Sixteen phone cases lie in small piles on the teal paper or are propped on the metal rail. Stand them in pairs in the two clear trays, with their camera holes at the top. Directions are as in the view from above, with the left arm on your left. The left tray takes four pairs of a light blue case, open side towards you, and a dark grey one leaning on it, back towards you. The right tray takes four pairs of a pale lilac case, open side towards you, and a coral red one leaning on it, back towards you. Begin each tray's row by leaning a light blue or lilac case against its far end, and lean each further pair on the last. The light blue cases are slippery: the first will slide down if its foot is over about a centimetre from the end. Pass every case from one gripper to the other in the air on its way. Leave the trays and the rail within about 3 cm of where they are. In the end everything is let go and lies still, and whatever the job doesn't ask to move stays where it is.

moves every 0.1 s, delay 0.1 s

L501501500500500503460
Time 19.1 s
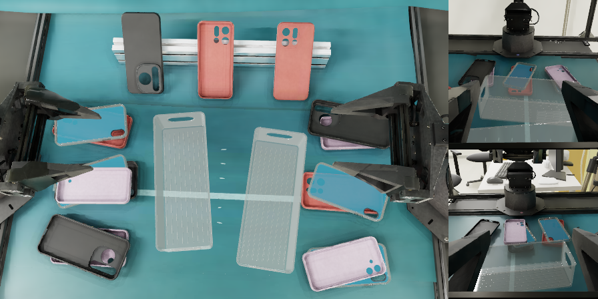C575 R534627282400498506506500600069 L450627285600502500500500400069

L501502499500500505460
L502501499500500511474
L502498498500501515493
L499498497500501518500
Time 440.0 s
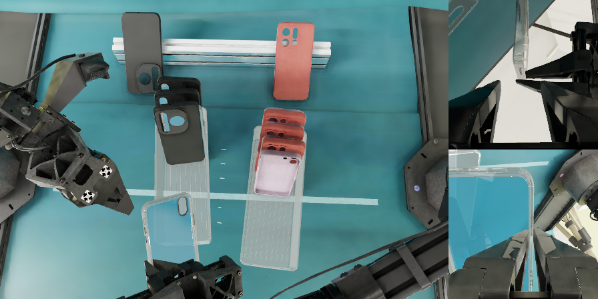C575 R476642251442573537419453466002 L466623266556575465563434459033

R499489499499500503499 L503496499
R499488500499500503499 L503496499
R499489499 L503496499
R499489499 L503496499
R499489499 L503498499
R499489499 L502499500
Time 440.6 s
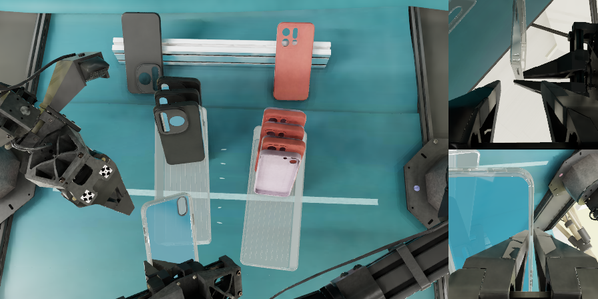C575 R476642251442572537419453466002 L466622266557574465562433459033

R499488500498500503499
R499489500 L502498499
R499489500
R499488500
R500489500
R500489500
R500488500
R500489500
R500489501
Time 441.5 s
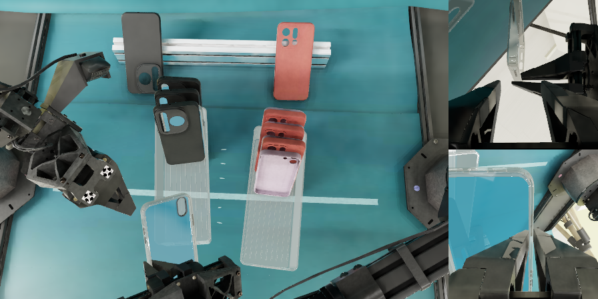C575 R476642250442572536419452466002 L467622265557574465562433459033

R500489500
R500489501
R500489500
R500489500
R500490501
R500490500
R500491500 L501505499500500499500
R500491500 L503509498499500498500
R500491501 L505516497499500497500
R500491500 L505521496
R500491500 L504520496499500499500
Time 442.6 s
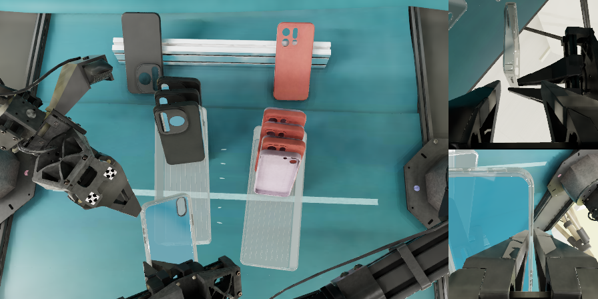C575 R476642250441572536419452466002 L469623265560571465559430460033

R500491501 L504518496
R500491500 L503516497
R500491500 L503514497
R500491500 L503513497
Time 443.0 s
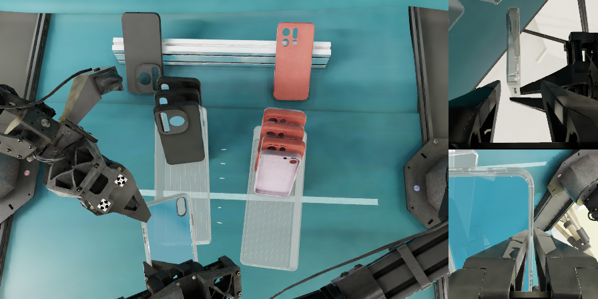C575 R476642250441572536419452466002 L471627264562570464558429461033

R500491501 L501511497
R500491500 L501511498
R500492500 L501511498
R499495500 L500511498
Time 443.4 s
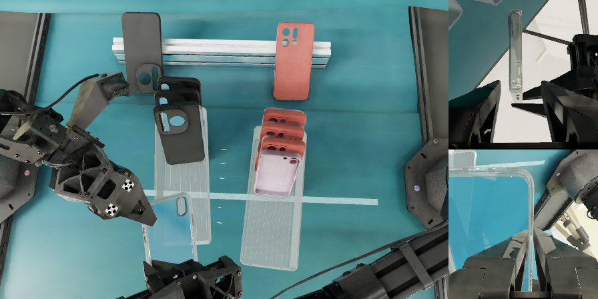C575 R476641250441572536420451466002 L472629263562570464558429461033

R499497500 L499509498
R499497500 L497508499
L497507500501500501467
L497507500501500501467
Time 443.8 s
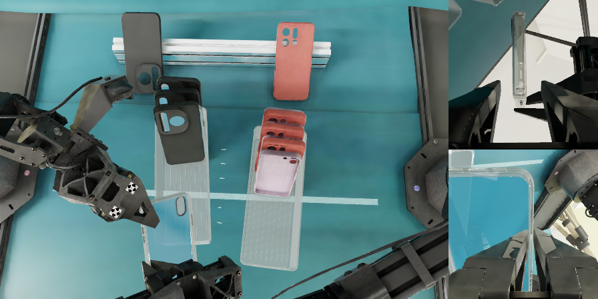C575 R476640250440572536420450466002 L473630262562570464558429461026

L497507499500500502481
L497506500500500502491
L497506500500500502491
L497506499500500502491
L497506500
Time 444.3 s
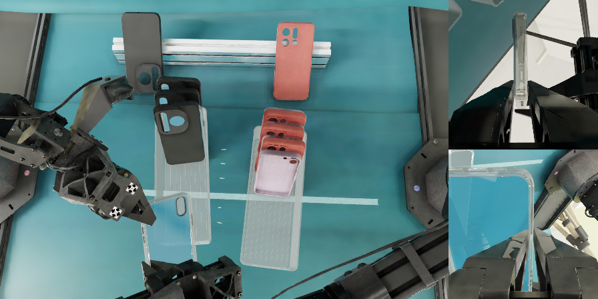C575 R476640250440572536420450466002 L473630262562570464558429461009

L497506500
L497506500
L497505500
L497505500
L497506500
L497507500
L497506499
L497506500
L497506500
L496506500
L497506500
L497506500
L497506500
L497506500
L497506499
L497506500
L497506500
L497506500
L497506500
L497506500
L497506500
L497506500
L497506500
L497506500
R500500501500500500528 L497505500
R500500501501500500528 L497506500
R501502499500500499519 L497505500
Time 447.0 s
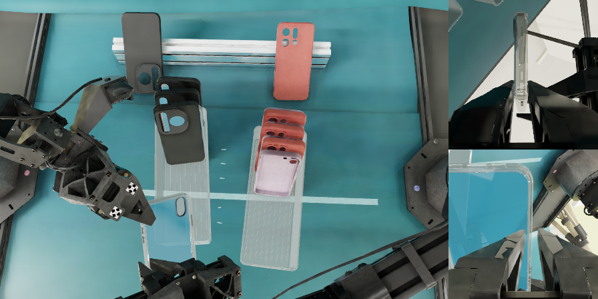C575 R476639251440571536420450466018 L473630262562570464558429461009

R502504498 L498505500
R502507499 L498505501
R502506499 L498505500
R503506498 L498504500
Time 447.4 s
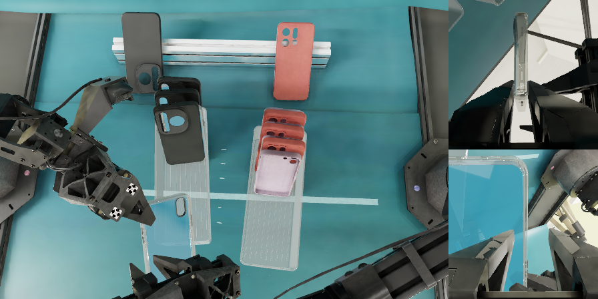C575 R475638251439570537421449466028 L473630262561570464558429461009

R502506499 L498504501
R502506499 L498505500
R505501497 L498503500
R508497495 L499502500
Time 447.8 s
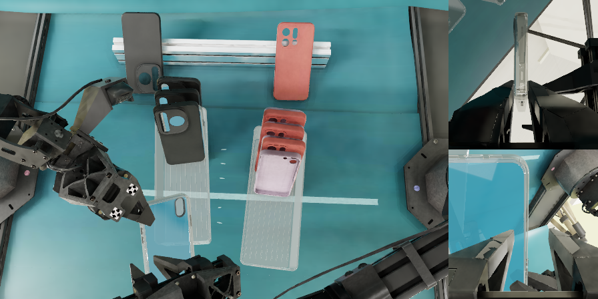C575 R476638251440571537421450466028 L472631262561571464559429461009

R516490493499501498500 L499502500
R522483489498501499500
R525486495495505499500 L499501503503502499491
R525493504492509497500 L499501505505503498491
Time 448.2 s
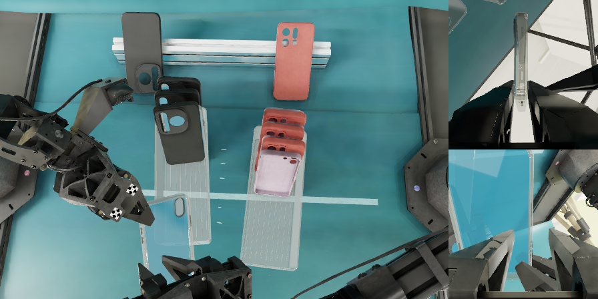C575 R480634250441571538419450468028 L472631262561571464559430460009

R523506520489514495500 L498503512510505497491
R521515529488517494500 L498504517515507496491
R519520535488520494500 L498504522518508495491
R518521535488520494500 L497503525519508494491
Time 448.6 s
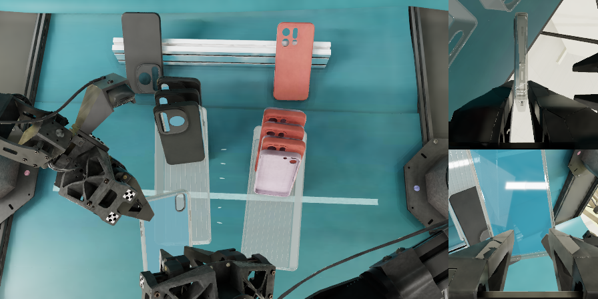C575 R488633255448577537415449489028 L472633264560574469552434446009

R520521532488520494506 L497503526519508494491
R520521531488520494506 L497503526519508494491
R521521530488520494500 L497503526520508494491
R522521529489520494500 L498501526520508493491
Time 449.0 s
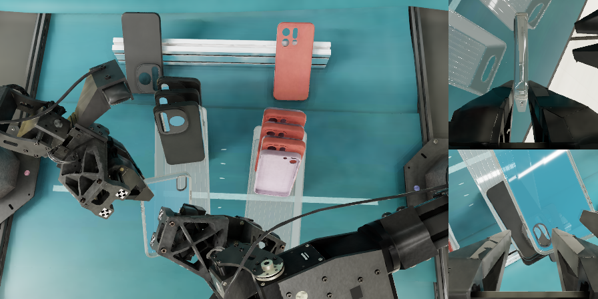C575 R494636265460584537414452517034 L470635271561576479540447425009

R523521529489521494500 L497502526520508493491
R523521527489521495500 L498502526519508493491
R523520526489521495500 L498502526519508493491
R523520525489521494500 L497502526520509493491
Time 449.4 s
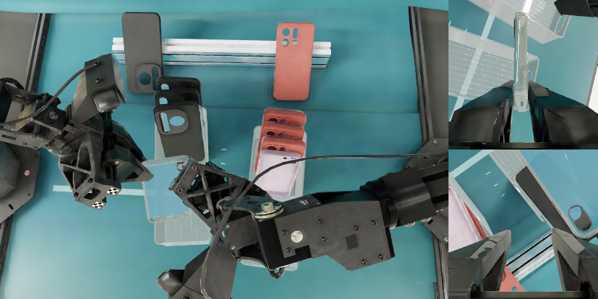C575 R500640274472590534421458544034 L469638278565575489526465410009

R524520524489521494500 L498503525519508493491
R524520522489521494500 L498505524517507494491
R525519521489521495500 L498511520512504496491
R525519520489521494500 L498516518508502497491
